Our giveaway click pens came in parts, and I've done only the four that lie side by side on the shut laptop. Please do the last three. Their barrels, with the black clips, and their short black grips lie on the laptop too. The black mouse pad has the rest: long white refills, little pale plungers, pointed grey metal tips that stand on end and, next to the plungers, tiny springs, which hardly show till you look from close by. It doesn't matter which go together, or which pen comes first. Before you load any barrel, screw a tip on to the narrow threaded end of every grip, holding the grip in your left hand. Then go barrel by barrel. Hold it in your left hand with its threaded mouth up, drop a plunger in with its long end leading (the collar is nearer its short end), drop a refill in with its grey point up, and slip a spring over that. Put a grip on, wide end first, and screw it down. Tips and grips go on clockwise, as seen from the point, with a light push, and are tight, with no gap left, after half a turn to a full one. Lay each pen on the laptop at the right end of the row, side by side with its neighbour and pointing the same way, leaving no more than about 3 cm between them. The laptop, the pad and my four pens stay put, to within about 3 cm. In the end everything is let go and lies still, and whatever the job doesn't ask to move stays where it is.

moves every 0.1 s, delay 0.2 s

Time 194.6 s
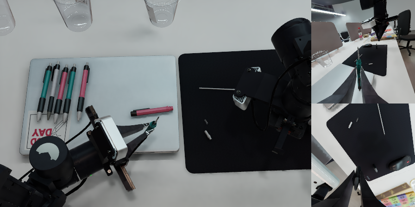C564 R552679326495600506525496597013 L497683330587505549548518414009

R462480497506437500490
R462481497506437499490
R462481496507437499490
R462481496508437499490
R463480496509437499490
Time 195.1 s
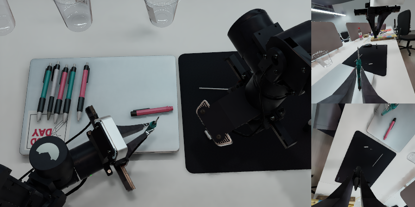C564 R535671327488599508433486573013 L497683330587505549548518414009

R463480496509438499490
R462482495510438499490
R461484495510437499490
R459492496509444499490
R458499496508452499490
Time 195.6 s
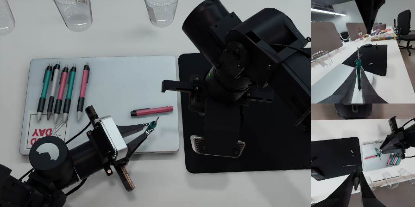C564 R517663328481598510403482483013 L497683330587505549548518414009

R467504496505469500490
R477505496503483501490
R489501498501493501490
R495498499501497501490
R499497498
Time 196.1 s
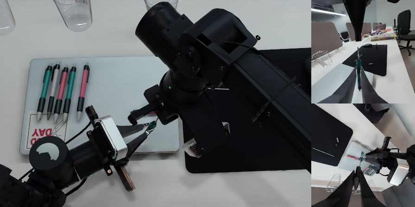C564 R503665328477597507421486440013 L497683330587505549548518414009

R499497498
R499497498
R499497498
R500497498
R500497498
R500497498
R500498499
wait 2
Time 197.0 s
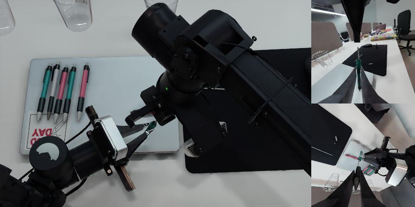C564 R502665328477597507422486439013 L497683330587505549548518414009

hold
R500502500
R500505500
R498511501
R496516502
R495515503
R495511503
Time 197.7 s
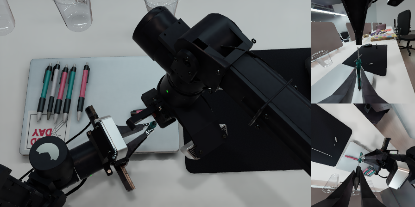C564 R502668328477597507422486439013 L497683330587505549548518414009

R497506502
R499503501
hold
hold
hold
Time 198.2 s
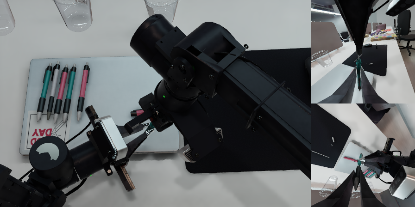C564 R501671328477597507422486439013 L497683330587505549548518414009

hold
hold
hold
R499502501
R499503501
R499506501
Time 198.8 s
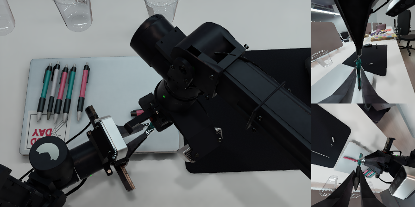C564 R501671328477597507422486439013 L497683330587505549548518414009

R498508500
R498508501
R497506501
R498505501
R499504501
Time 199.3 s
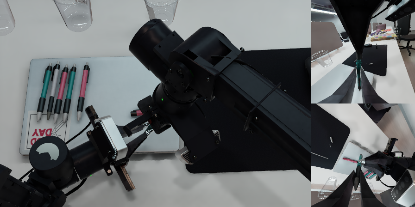C564 R501674328477597507422486439013 L497683330587505549548518414009

R500502501
hold
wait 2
R500501500494523502490
R500503500488545504490
R499504500484558505490
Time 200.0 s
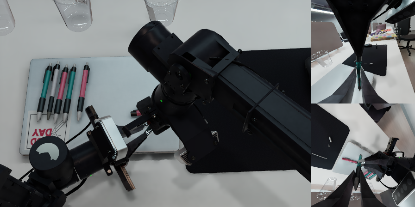C564 R500675328476597507417484446013 L497683330587505549547518414009

R499504500483561505490
R499505500483562505490
R499506500483563505490
R499507500483563505490
R498508500483563505490
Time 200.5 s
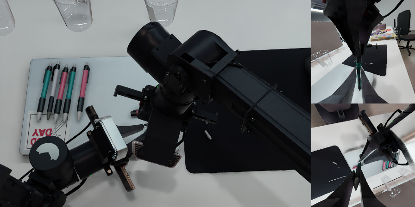C564 R500676327476597507411475538013 L497683329587505549547518414009

R498506500483563506490
R498507501483563506490 L500498501
R499508500482562506490 L500498501
R499507499482562505490 L500497501
R500505499482563505490 L501496501
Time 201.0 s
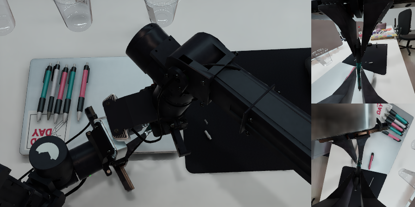C564 R498677326474596508486488598013 L496684330587507550548517414009

R500505499482563505490 L501496501
R500506499481563505490 L501496501
R500506499482563506490 L500496501
R500506498482562506490 L500497500
R500506498481562505490 L501497500
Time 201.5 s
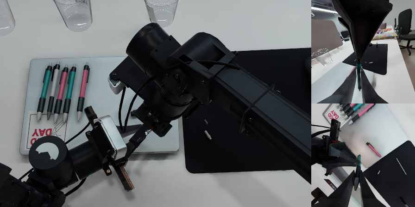C564 R497677327474596509574514566013 L496684330587506550548517414009

R500505498481562505490 L501498500
R501505498481563505490 L501498500
R500506498481562505490
R500506498482562505490
R500506498482562505490
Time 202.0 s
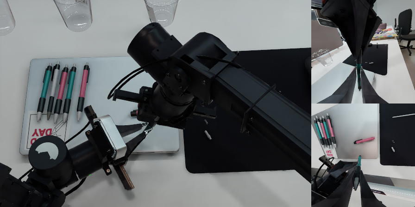C564 R496676328474596510594527482013 L496684330587506550548518414009

R500506498482563505490
R500505498482562505490
R501505498482562505490
R501505498482563505490
R500500500500500500490
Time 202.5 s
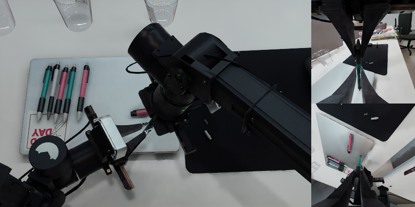C564 R497676330475596510525516404013 L496683330587506550548518414009

R500500500500500500490
hold
R500502500497508500490 L499502499
R500503500 L499502499
R500503500 L499502499
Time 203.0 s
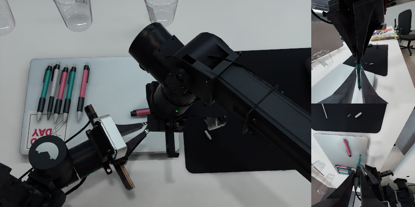C564 R498675330475596510505512401013 L497683330587504550548519414009

R500504500493521502490 L499503499
R500504499487543505490 L500503499
R499504500484556506490 L500503499
R500500500500500500490
R500500500500500500490 L499500502
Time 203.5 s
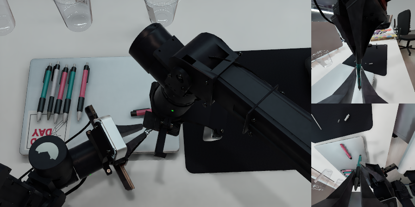C564 R499676329475596509465499406013 L497683330587505549547518414009

hold
R500501500498507500490
hold
hold
hold
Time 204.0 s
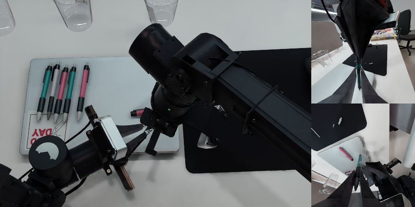C564 R498676330475596509466500406012 L497683330587505549548518414009

R500501500500500500514
R500501500500500500511
R500501500500500500508
L499505499
L499505499
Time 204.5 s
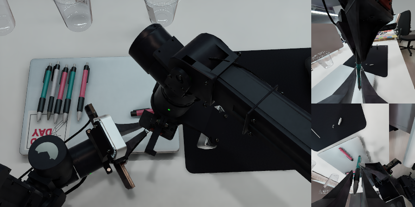C564 R498676329475596509465500406022 L497682330587503549548519414009

L500505499
L500504499
L500503499
R502494499 L500502499
R503488499
R509479498499501500500
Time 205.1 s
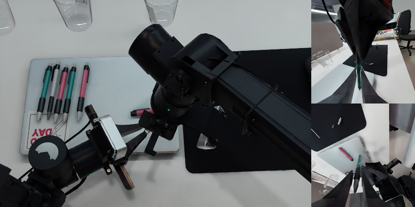C564 R498676329475596509465500406022 L497683330587505549548519414009

R514472498499502499500
R526484499497509497500 L497500503503499506492
R536497502495516495500 L494500506505498513492
R548516506493523492495 L489500512511499528492
R555527509492528490495 L484503518514499541492
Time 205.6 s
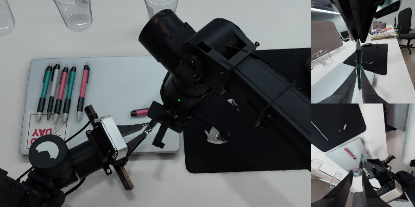C564 R506669330479597508456498410022 L496682330586509550547523415009

R557532510493531490500 L480510518515505551492
R556532511494531491500 L478517516513510556492
R552529511495527493500 L476519514510519556492
R550528511496524493500 L476517513508525555492
R537520508498516495500 L476518510504532551492
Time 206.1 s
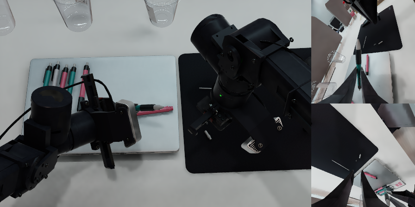C564 R534685334497600501421498439018 L488682341566555550505563423009

R525514505499509497500 L475518507500537548492
R511506502499503499500 L476518504495543543492
R505501501 L475517502492546540492
L475517500487550534492
L475516500483551530492
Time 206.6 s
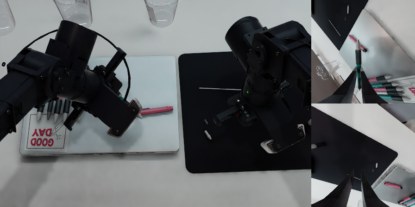C564 R545691336501600499412501452018 L479689349532592521425538445009

L474516501482546522492
L474517501482540517492
L480516504487526510492
L485516505491516506492
L492512504494508503492
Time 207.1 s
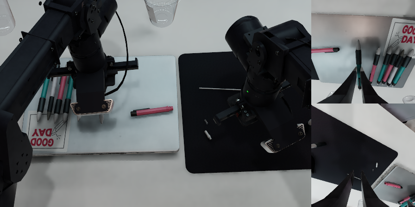C564 R545691336501600499412501452018 L470698355502599489400502499009

L497511503496504501492
L498506498497502500492
L499504497
L499504496
L500503495
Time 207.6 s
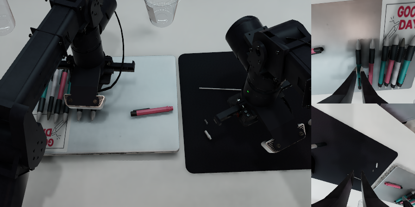C564 R545691336502600498412501452018 L468702358500599486400501505009

L500503495
L499503495
L499503495
L499503495
L500503496
L500503496
L500503496
L500503496
L500503496498500501514
L500503496498500501511
L499503496498500500508
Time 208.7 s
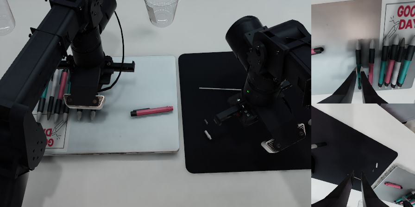C564 R545691336502600498412501452018 L468702358500599486400501506011

L499499497
L500499497
L500499497
L500499497
L500499497
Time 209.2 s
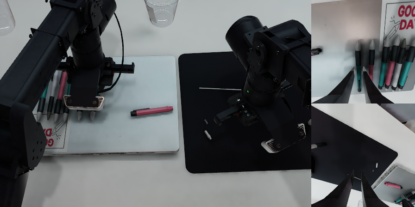C564 R545691336502600498412501452018 L468703357500599485400501505019

L500494494
L499490491
L503483487500491501500
L508477486502481501500
L520479488505463501500
L527486492506450500500
L532492495506440499500
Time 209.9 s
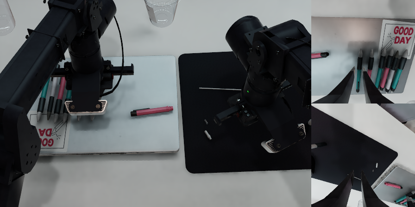C564 R545691336502600498412501452018 L469698351500599484401498484019

L532493497505436498500
L533493497504434496500
L534493497502434495500
L535492498501437494500
L536492497500441493500
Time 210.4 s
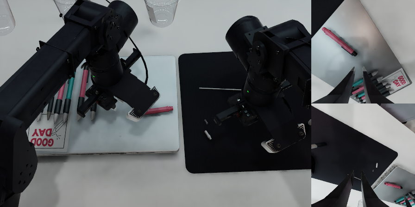C564 R545691336502600498412501452018 L482698348509599494455499411019

L530492498500457493500
L524491500500471494500
L514492502501485496500
L507492503502493497500
L505492504502497497500
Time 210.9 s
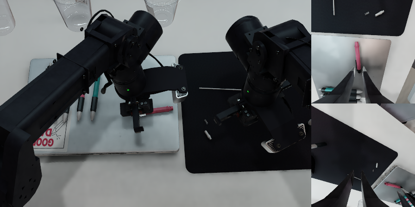C564 R545691336502600498412501452018 L492698345515599500513498401019

L504492503502499498500
L504492503502499498500
L504492503502499498500
L503493502
L503495502
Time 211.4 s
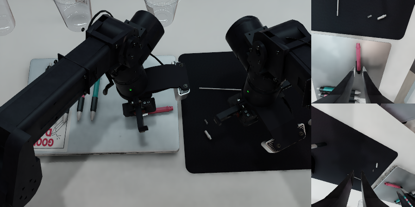C564 R545691336502600498412501452018 L492697345515599501516498401019

L502498502
hold
hold
hold
L504503501
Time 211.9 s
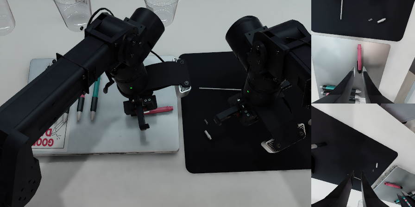C564 R545691336502600498412501452018 L493696346516599502516499401019

L508505501
L514511502500501501500
L517517502
L512519502
L507518502500500502500
L502513502
